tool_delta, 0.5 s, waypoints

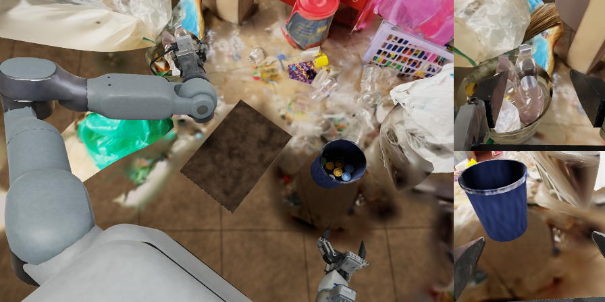R 357 974 31, 42 44 79, 88 0 -47, 101. L -124 843 596, -18 46 87, 96 -9 25, 60. Camera 1193, 0 96 28, 100 0 0

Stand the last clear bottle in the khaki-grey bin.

done
